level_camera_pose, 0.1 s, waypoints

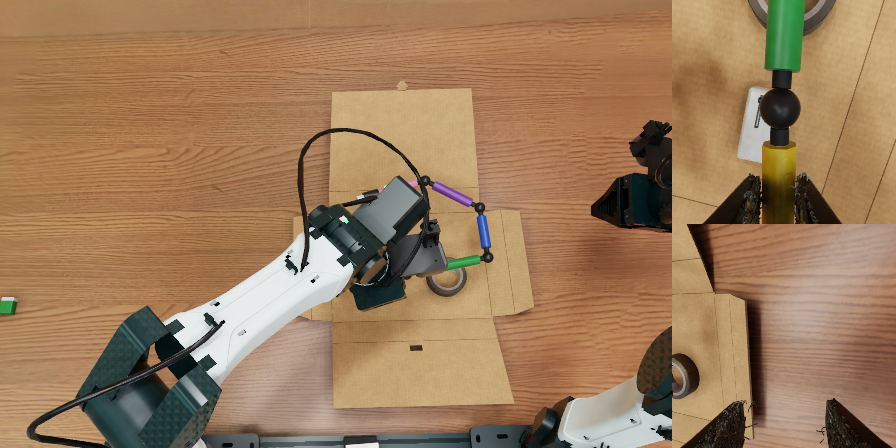R 380 750 305, -34 91 23, 94 34 3, 33. L 61 797 221, 26 96 9, 26 2 -97, 13. Camera 895, -1 93 36, 100 1 0
R595687326466591523594534503033 L515699305526596509526502403013

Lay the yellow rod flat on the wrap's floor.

R595688325467592522594533501034 L509701300529596499500499400000
